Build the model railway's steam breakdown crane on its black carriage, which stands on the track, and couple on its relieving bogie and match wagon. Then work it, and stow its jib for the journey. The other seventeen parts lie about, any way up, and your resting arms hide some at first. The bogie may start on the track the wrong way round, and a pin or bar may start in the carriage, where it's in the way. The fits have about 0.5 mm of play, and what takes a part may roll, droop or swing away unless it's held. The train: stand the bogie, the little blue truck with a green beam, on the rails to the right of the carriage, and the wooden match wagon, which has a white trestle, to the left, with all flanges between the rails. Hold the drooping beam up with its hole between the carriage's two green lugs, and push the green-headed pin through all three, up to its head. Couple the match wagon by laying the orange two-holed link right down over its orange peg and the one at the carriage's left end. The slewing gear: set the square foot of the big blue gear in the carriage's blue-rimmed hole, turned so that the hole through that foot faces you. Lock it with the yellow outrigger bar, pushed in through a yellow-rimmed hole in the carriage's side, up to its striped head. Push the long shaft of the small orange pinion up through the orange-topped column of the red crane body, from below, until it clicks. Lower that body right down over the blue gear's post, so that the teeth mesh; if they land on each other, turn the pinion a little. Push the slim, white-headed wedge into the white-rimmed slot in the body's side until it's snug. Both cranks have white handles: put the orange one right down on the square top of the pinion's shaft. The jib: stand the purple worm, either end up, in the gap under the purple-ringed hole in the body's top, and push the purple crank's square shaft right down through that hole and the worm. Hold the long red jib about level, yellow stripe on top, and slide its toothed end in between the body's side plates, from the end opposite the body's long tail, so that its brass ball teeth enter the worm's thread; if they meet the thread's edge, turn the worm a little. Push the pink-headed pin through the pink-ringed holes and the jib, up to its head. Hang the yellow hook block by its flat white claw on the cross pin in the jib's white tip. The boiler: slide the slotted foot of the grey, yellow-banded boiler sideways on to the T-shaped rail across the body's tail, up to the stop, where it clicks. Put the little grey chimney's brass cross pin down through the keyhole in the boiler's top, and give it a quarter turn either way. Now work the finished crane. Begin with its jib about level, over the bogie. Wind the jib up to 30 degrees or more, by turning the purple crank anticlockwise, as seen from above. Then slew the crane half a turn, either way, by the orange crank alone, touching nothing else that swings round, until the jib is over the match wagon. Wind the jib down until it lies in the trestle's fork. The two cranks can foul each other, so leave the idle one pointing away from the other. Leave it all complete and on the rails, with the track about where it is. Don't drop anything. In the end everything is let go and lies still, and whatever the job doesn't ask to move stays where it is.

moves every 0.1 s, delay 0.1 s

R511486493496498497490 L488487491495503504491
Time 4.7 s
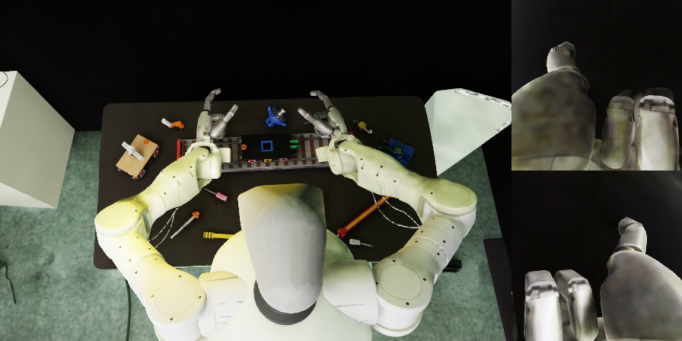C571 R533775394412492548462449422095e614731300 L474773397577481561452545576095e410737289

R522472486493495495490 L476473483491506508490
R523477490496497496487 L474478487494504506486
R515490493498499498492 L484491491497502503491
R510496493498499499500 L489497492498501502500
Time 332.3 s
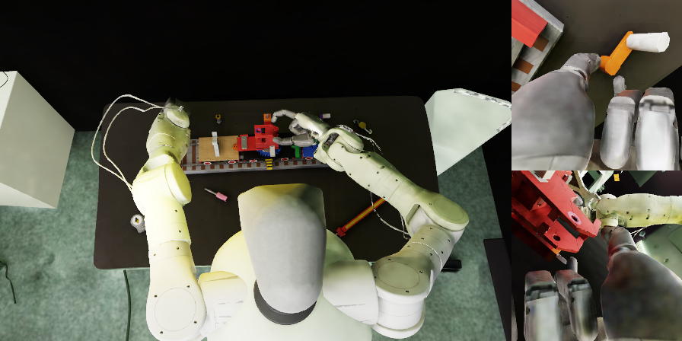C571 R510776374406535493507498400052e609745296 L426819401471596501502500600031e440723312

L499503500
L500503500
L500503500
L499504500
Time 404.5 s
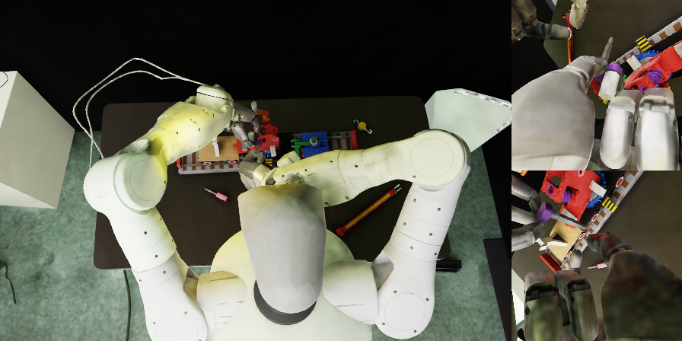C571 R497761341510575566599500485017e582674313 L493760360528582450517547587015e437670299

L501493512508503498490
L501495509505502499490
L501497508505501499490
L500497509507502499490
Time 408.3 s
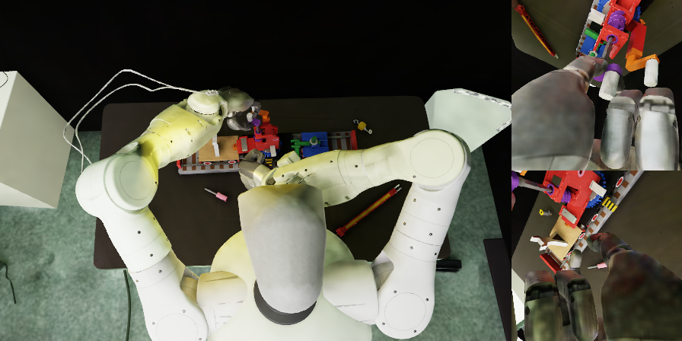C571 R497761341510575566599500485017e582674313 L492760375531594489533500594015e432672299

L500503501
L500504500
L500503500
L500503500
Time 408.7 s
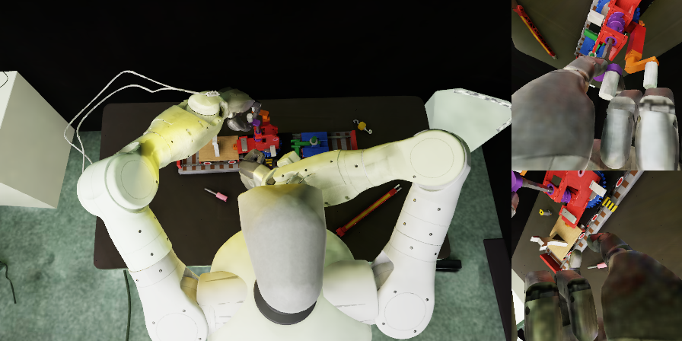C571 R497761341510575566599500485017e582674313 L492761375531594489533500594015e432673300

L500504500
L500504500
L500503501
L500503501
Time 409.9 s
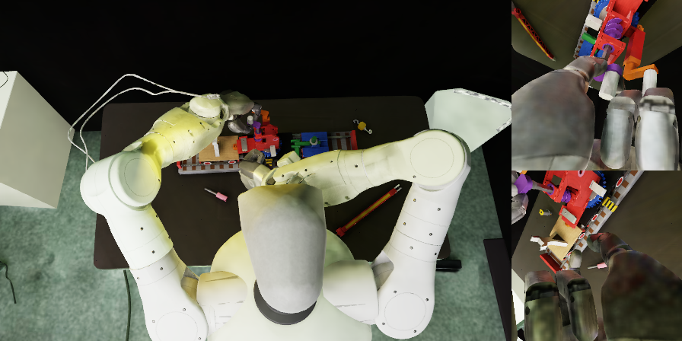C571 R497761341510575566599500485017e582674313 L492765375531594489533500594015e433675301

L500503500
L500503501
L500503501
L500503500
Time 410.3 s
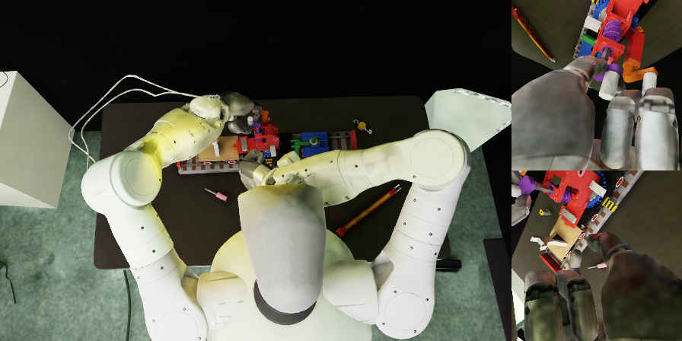C571 R497761341510575566599500485017e582674313 L492766375531594489533500594015e433676302

L500504500
L500504500
L500504500
L500504501
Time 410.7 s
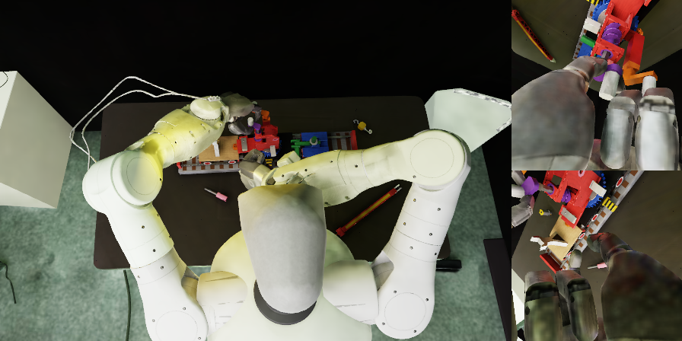C571 R497761341510575566599500485017e582674313 L492768375531594489533500594015e433677302

L500504501
L500503500
L500503500
L500504500
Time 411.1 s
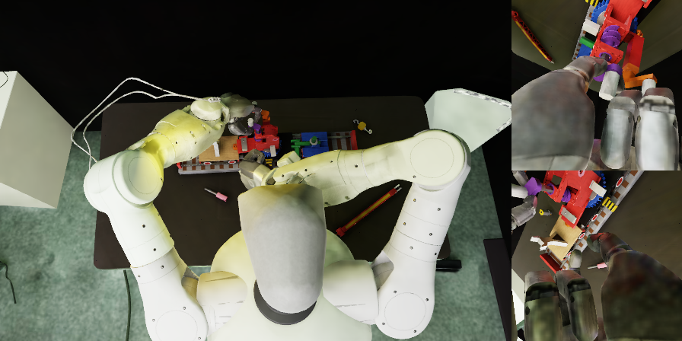C571 R497761341510575566599500485017e582674313 L492769375531594489533500594015e433677303

L500504500
L500504501
L500503501
L500503500
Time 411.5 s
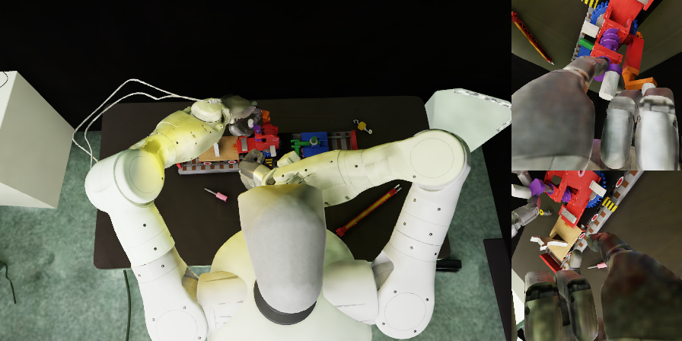C571 R497761341510575566599500485017e582674313 L492770375531594489533501594015e434678303

L499503500
L499504500
L500503500
L500503501
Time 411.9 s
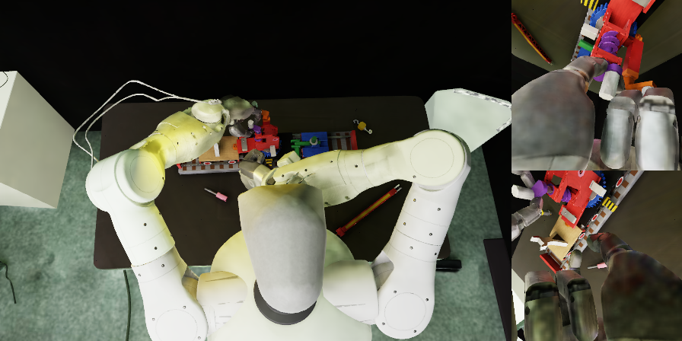C571 R497761341510575566599500485017e582674313 L492772375531594489533500594015e434679304

L500504501
L500504500
L500503500
L500503501
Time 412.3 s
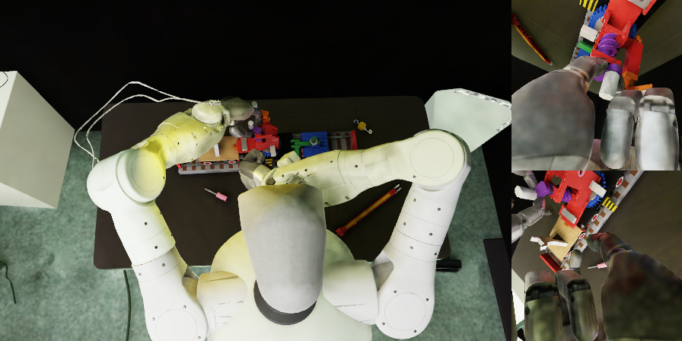C571 R497761341510575566599500485017e582674313 L492773375531594489533500594015e434680304

L500504501
L500504500
L500504500
L500502500
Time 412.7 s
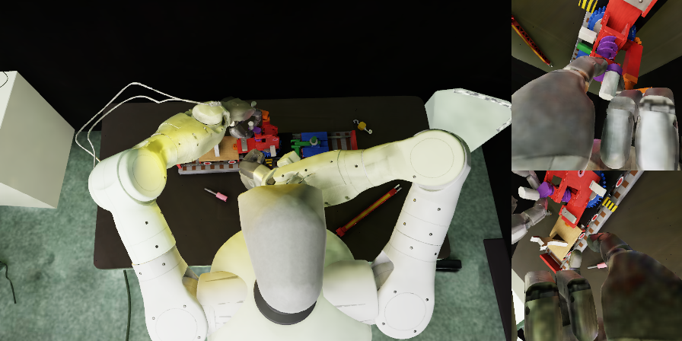C571 R497761341510575566599500485017e582674313 L492774375531594489533500594015e434680305

hold
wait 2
L500500501500504501490
L500499501500507501490
L500500501500509500490
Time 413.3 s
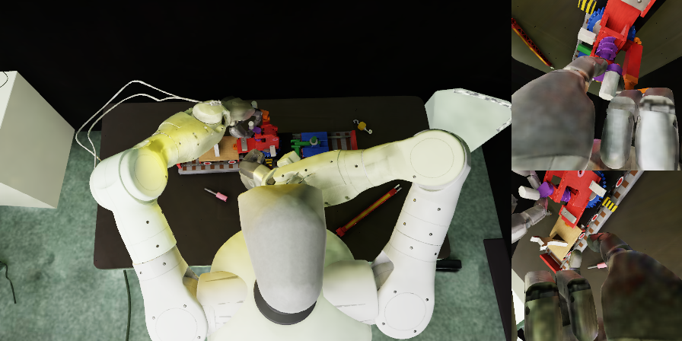C571 R497761341510575566599500485017e582674313 L492774375530595488538500593015e435681305

L500500501500510500490
L501500501499510500490
L501500501499510500490
L501501500500510500490
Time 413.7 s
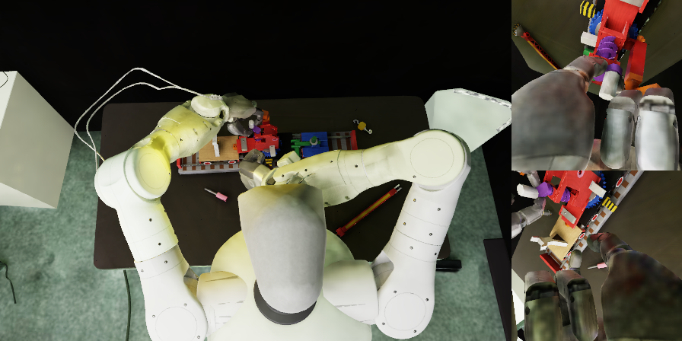C571 R497761341510575566599500485017e582674313 L493774376528595483551501586015e436684307

L501501500500510500490
L501501501500510500490
L501500501500510500490e497514504
L501500500499506500490e495511502
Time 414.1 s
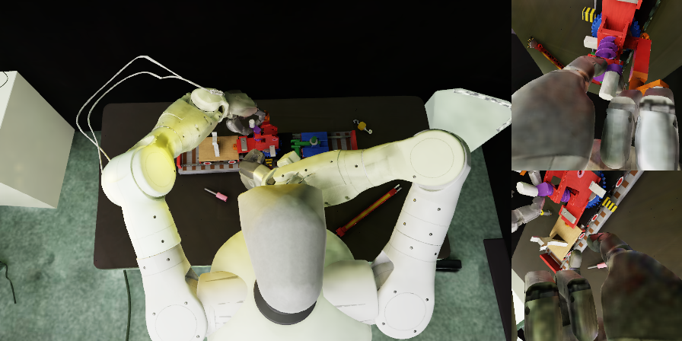C571 R497761341510575566599500485017e582674313 L493774376524595479564500577015e437687308

hold
hold
hold
hold
L500500499500500500509
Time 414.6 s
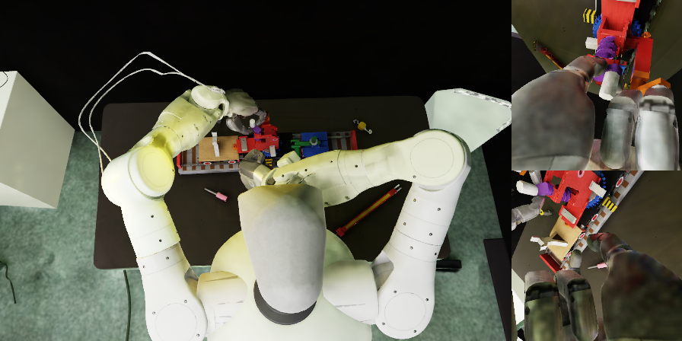C571 R497761341510575566599500485017e582674313 L493774376524595478565501576015e436689309

hold
hold
hold
hold
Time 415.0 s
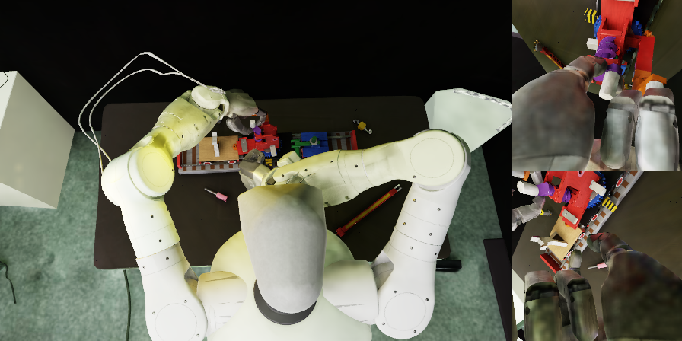C571 R497761341510575566599500485017e582674313 L493774376524594478565501576015e436689309

L499500501500500500514
L499500501500500500510
L498499501500500500511
L497499501500500500508
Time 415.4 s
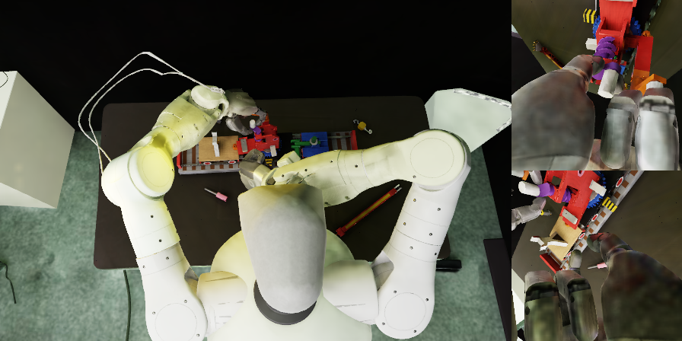C571 R497761341510575566599500485017e582674313 L493774377525594478565501576024e436689309

L498499501500500500505e492505499
Le493505499
L498496502
L498491502
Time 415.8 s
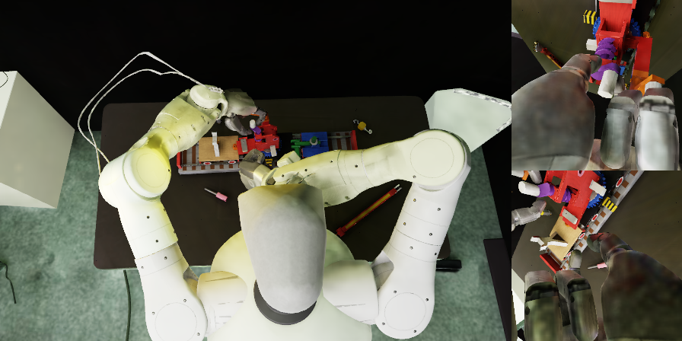C571 R497761341510575566599500485017e582674313 L492774377524595478565501576028e434689308

L497484503
L497479503
L498487502e493499497
L500496501e494504499
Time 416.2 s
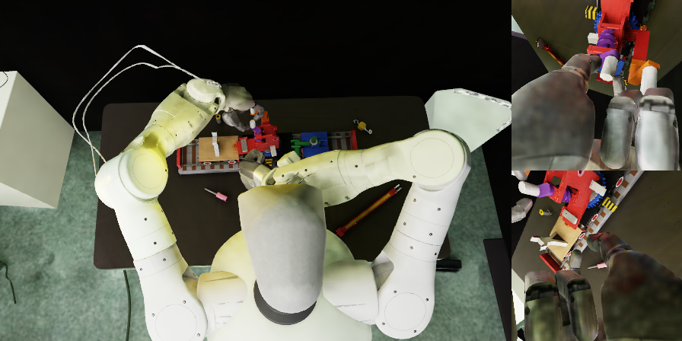C571 R497761341510575566599500485017e582674313 L491767378524595479565501576028e433687307

hold
hold
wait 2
R501498500498502501500 L498497495501499502500
R502496499496503501500 L497493490502498503500
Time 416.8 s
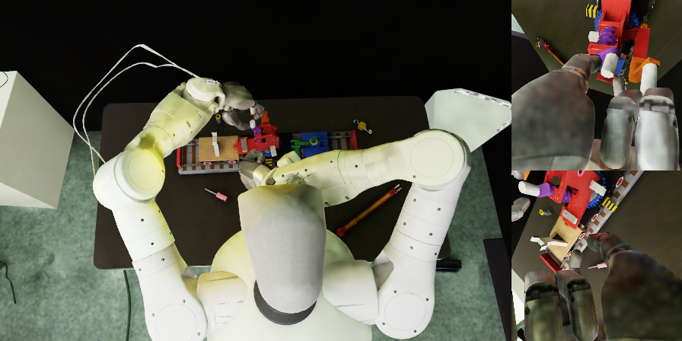C571 R497761341510576564599500484017e582674313 L491767377524595479564501577028e431686306

R503495499495503501500 L497491490503498503500
R503495500495503502500 L497492490503498503500
R503495500495503502500 L497491489502498503500e487491490
R503495499495503502500 L497491489502498503500e486492490
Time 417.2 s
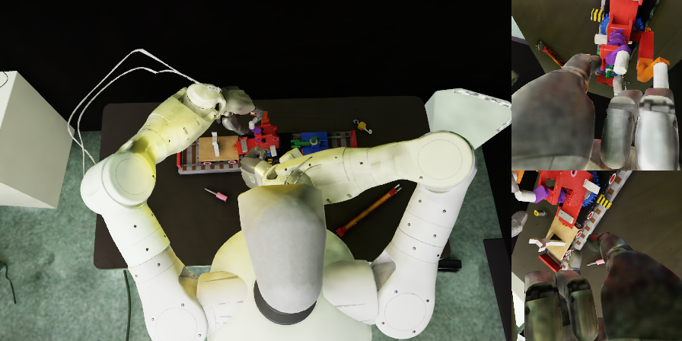C571 R499759340512581558598500480017e585674312 L490763372519597483562502579028e428681302

R502497499497502501500 L498494493
R503499499498502501500 L497501493501499501500
R506500499497503501500 L496506490502499502500
R507500499496503502500 L496507489
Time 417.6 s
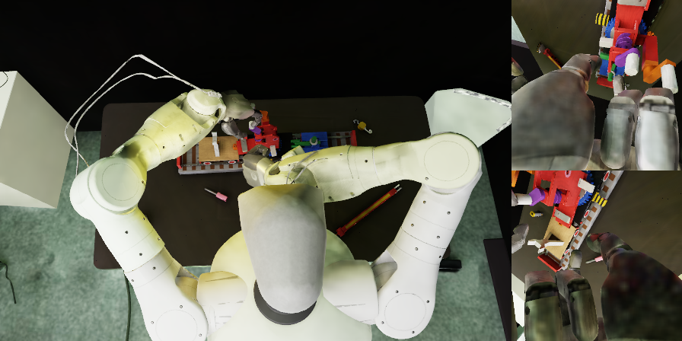C571 R500758340512583554597501476017e588674311 L489763368517597485560502580028e424679299

R507500498496502502500 L497506489501499501500
R506499497496502501500 L497507489502498502500
R506499498496503501500 L497507489502498502500
R506500498497503502500 L496507489501499502500
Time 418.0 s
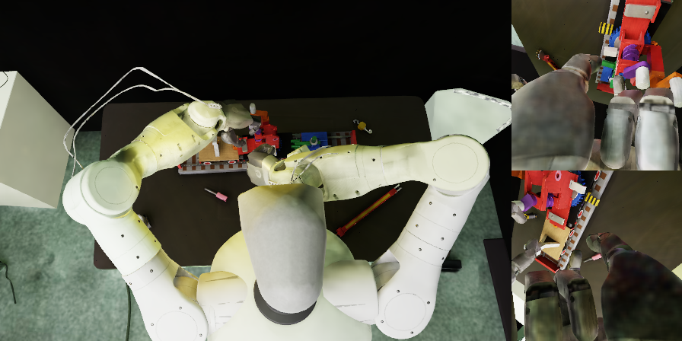C571 R503758339512587548596501473017e591675310 L488767363514598488558502581028e422678297

R507500498497502502500 L496507489501499502500
R504500499 L498504494
R505501499497502501500 L498504494
R508502497496503501500 L497507492502499501500
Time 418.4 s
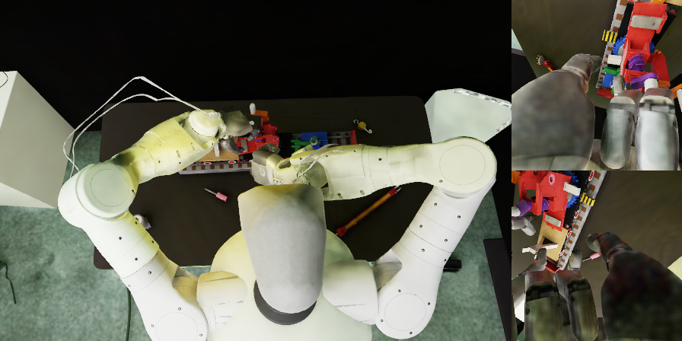C571 R505758339512589544595502470017e595676309 L486769360513599488558502582028e421677295

R510503497496502501500 L497509491
R510503497497502502500 L497509490501499501500
R510503497497503502500 L496509490501499502500
R510503497496503502500 L497509491
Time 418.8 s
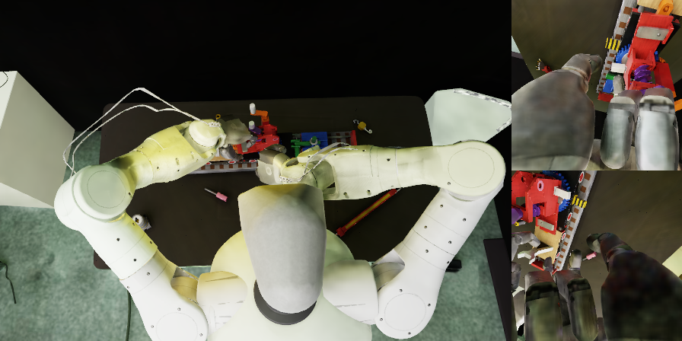C571 R510759337512591539594502466017e599677307 L485773355510599491556502583028e419677294

R510503497496502502500 L497509491501499501500
R510503497497502502500 L496509490501499501500
R506502498 L498505494
R507502498498502501506 L498506495501499501500
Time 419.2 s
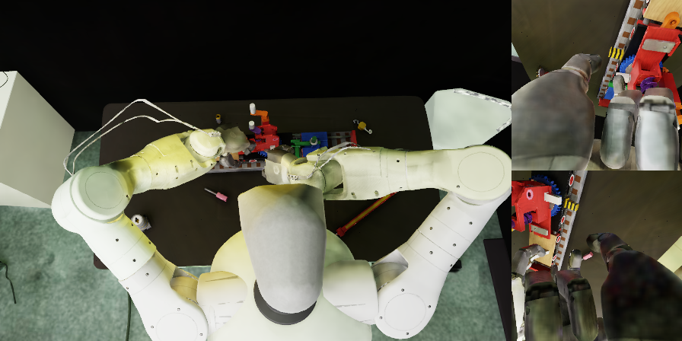C571 R513760336511593535593503463017e604678305 L484776352509599492555502583028e418677294

R510504496497502501506 L497509492
R512505496496502501500 L497510491501499501500
R512505496496502502500 L497510491501499501500
R512505496497502502500 L497511491501499501500
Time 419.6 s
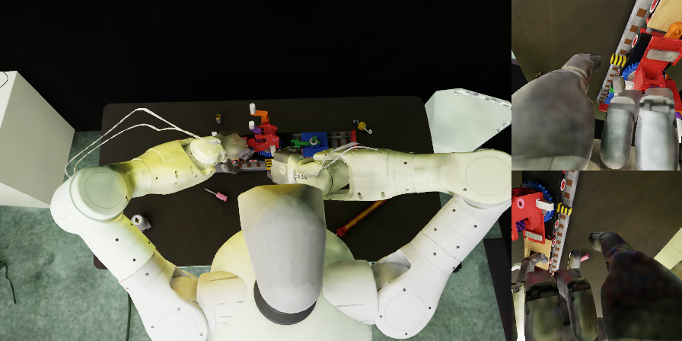C571 R518762335510595529592503460022e608680303 L483780348507600493554502584028e418678294

R512505497497502502500 L496511491501499502500
R511505497497503502500 L496510491
R511505496497503502500 L497510492501500501500
R507503497 L498506495
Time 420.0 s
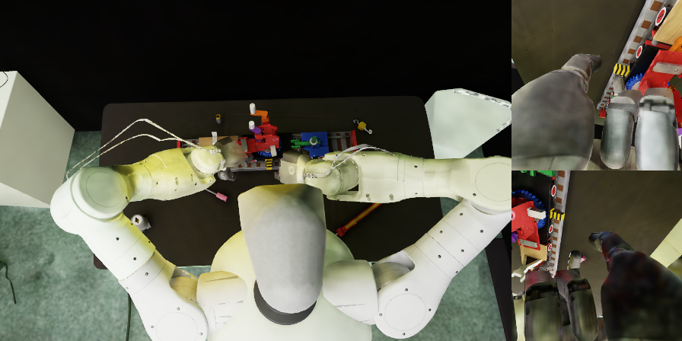C571 R523764333508597525590503457022e613682300 L481785345505600495553502585028e418679294

R508503498498501501500 L498507495501499501500
R510505497497501501500 L497510493
R511506496497502502500 L496511492501499501500
R512506496498502502500 L496511492
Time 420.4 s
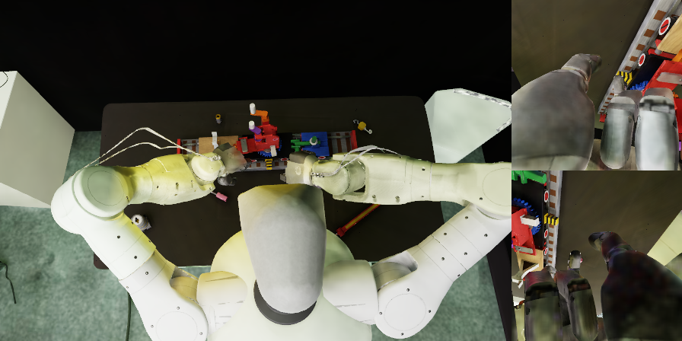C571 R527766332507598521589503455022e616684297 L480788342503600496552501586028e417680295

R512506497497502501500 L497511492501499501500
R511506497497502501500 L496511492
R511506496497502502500 L496511492501499502500
R512506496497502502500 L496511492
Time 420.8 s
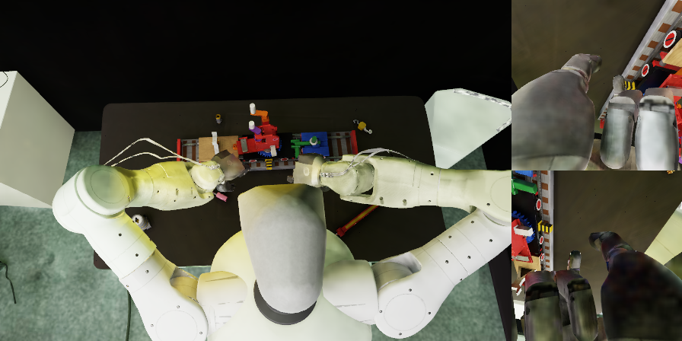C571 R532769331506598516588503452022e620686294 L478793339501600498550501586028e417682296

R507504498 L499507495
R507504498499501501505 L498508496501500501500
R510506497498502502505 L496510495
R511506496498502502500 L496512494501499501500
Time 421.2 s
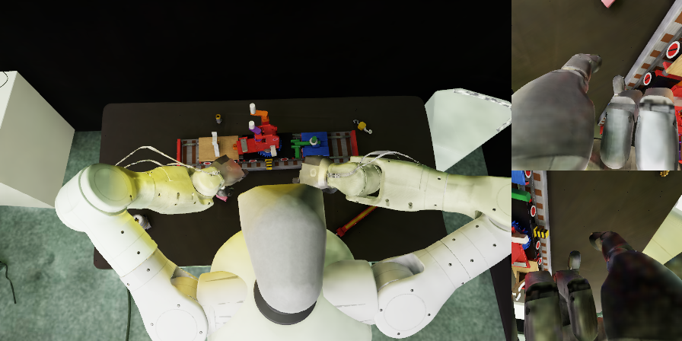C571 R536771330504599513587503450026e624689290 L477797336500600499550501586028e418684297

R511506496498502501500 L496512494501498501500
R511507497497502501500 L496512493501499502500
R511507497497502502500 L496512494
R512507496498502502500 L496512494501499501500
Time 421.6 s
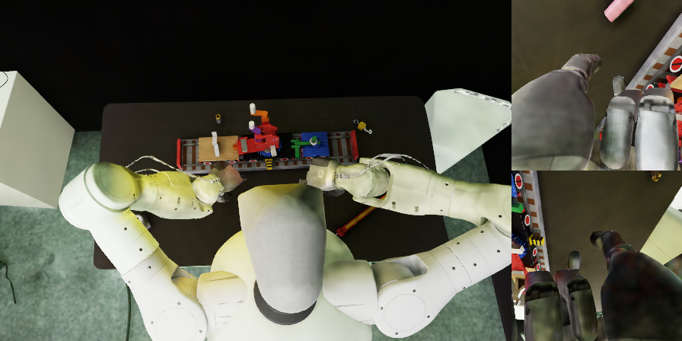C571 R540774329503600509585503448026e627692286 L476802334497600500549501587028e418686299

R512506496498502502500 L495512494
R507503498 L497508496500500501500
R507504498499501501500 L497508499501499501500
R509507497498501501500 L495511499
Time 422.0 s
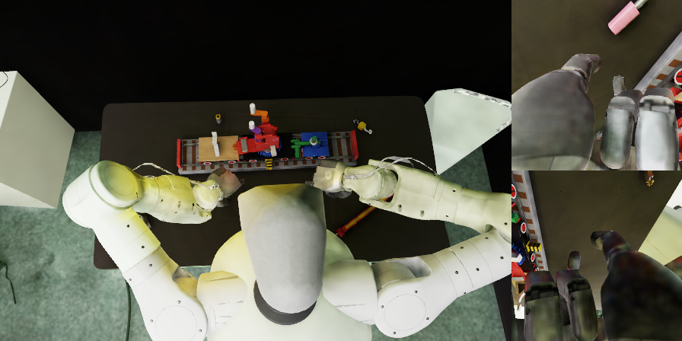C571 R544776327501600507584503446026e630695281 L474806332496600502547501588028e419689300

R511507497498502501500 L494513498501499501500
R511507497498502501500 L494513499501499502500
R511507497498502502500 L495513499e496513501
R511507496498502502500e506512486 L495512498501499501500e494513500
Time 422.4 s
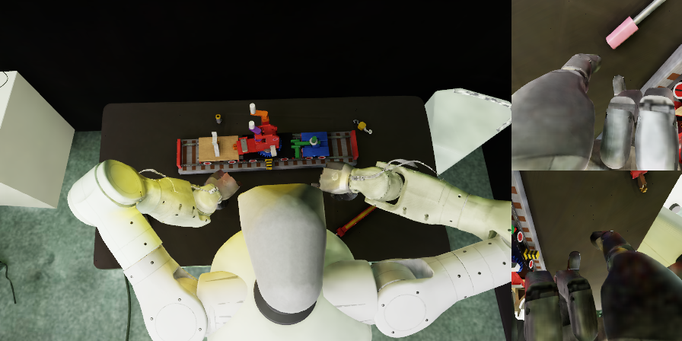C571 R549779326499600504583503444026e633698277 L471812332494600503547500588028e419693301

R511507496497502502500 L494512498
R512508496497502501500 L494513499501499502500
R512508497498502501500 L496508499
R511508497498502502500 L499502499e493505497
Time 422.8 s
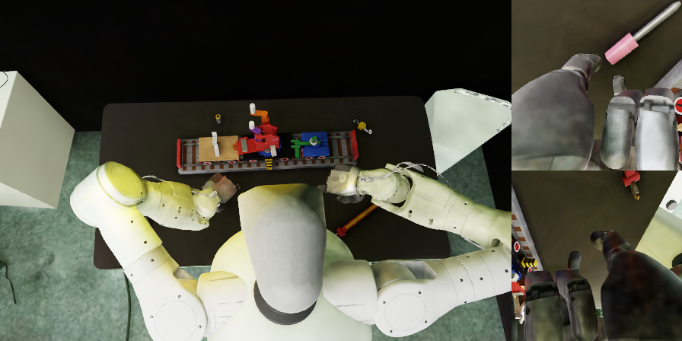C571 R554782325497600500581502441026e635702272 L469816331492600504545500589028e418697302

R511508497498502502500 Le491505495
R511508496498502502500
R511508496498502502500
R511508496498502502500
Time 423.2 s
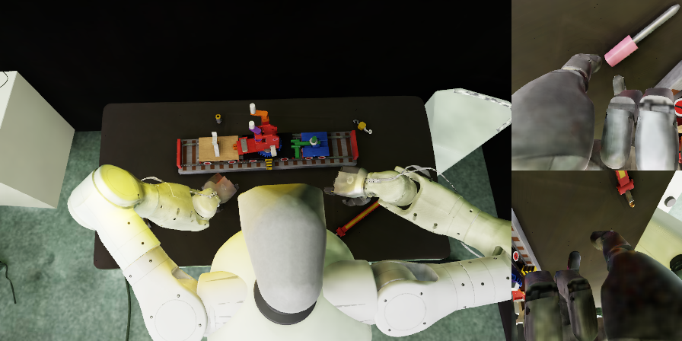C571 R559785324494600497579503439026e637705267 L469816331491600504545500589028e416699301

R511508497498502501500
R510508497498502501500 Le491505495
R510508497498502502505 Le489506494
R511509496498502502505
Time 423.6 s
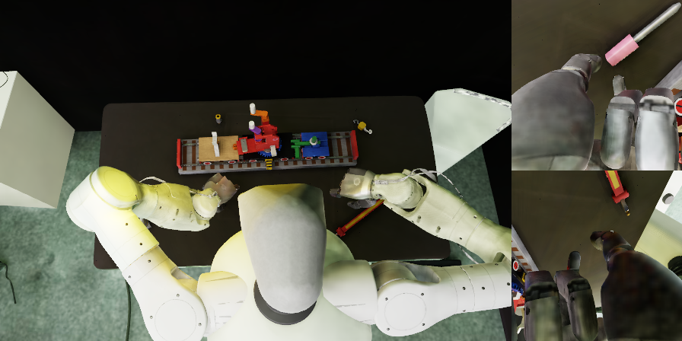C571 R563789323492600494577503437028e637708262 L469816331492600504545500589028e415699300

R511509496498502502500
R511509497498502502500
R511509497498502501500
R510509496497503501500 Le489507493
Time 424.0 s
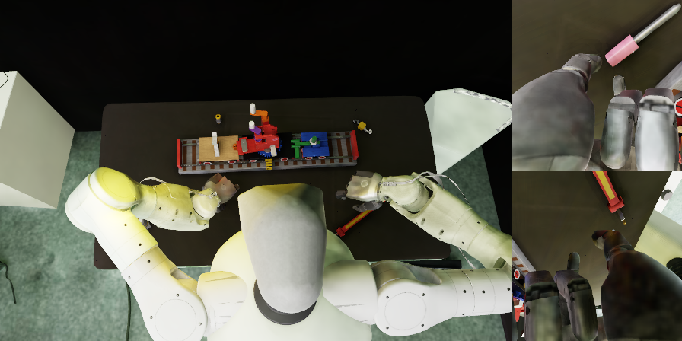C571 R568793321490599492575502434031e638710259 L469816331492600504545500589028e414700299

R510509496497503502500 Le489508493
R510508497498502502500
R510508497498502502500
R509509497498502502500
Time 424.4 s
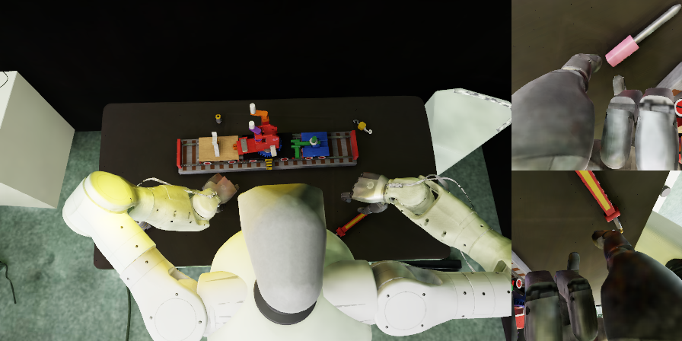C571 R572796320487598488573502431031e638711257 L469816331491600504545500589028e411702298

R509510496498502502500 Le490507493
R510510496498503502500 Le489508492
R510510497498503502500
R509510497497502502500
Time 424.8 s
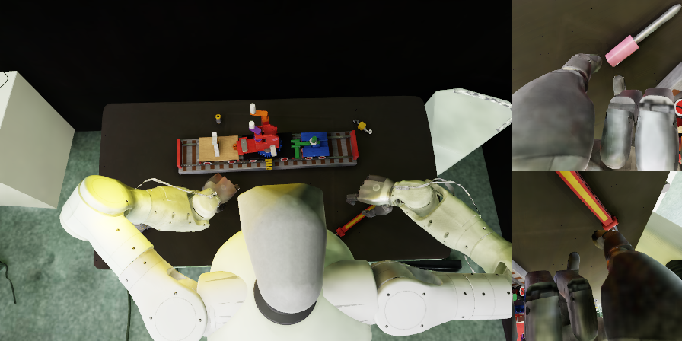C571 R576800319483598486570502429031e638712256 L469816331491600504545500589028e410703296

R509509497497502502500
R508508497498502501500
R505506498 Le491508493
R504506499499502501500 Le490509492
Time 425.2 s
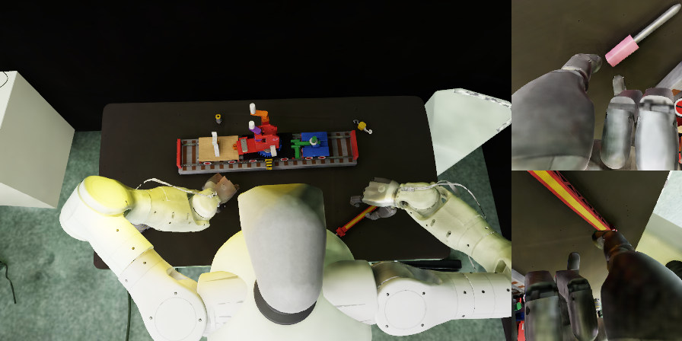C571 R579803318481597483568501427031e638711257 L469816331491600504545500589028e409704296

R504507499498503502500
R504507499498502502500
R503506499499502501500
R503506499499502501500
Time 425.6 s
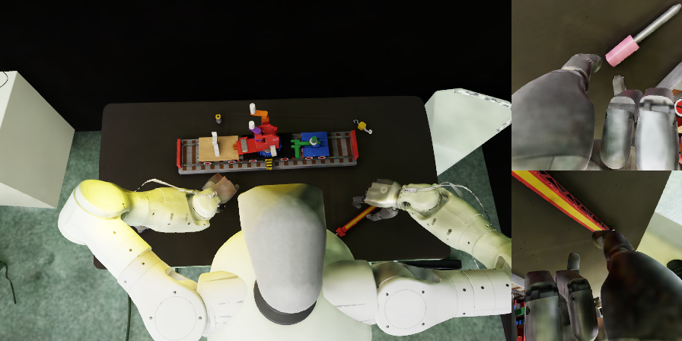C571 R581806318479596482566501425031e638710259 L469816331492600504545500589028e407705294

R503506499 Le491508492
R503505500499501501500 Le491509492
R502504500499502501500
R502504499
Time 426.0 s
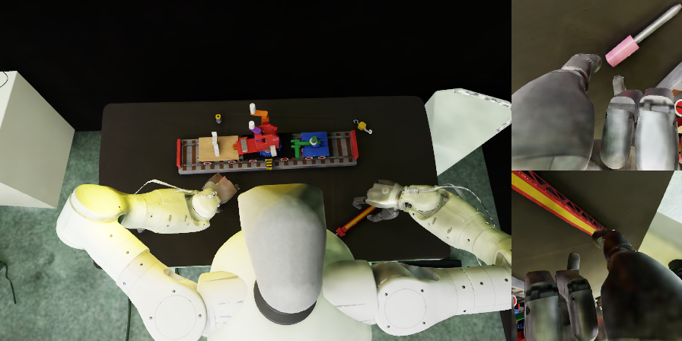C571 R582808318477595481564500423031e638709261 L469816331491600504545500589028e405707292

R502504499499501501500
R502503500
R502503500499501500500 Le492509492
R502503499 Le491509491
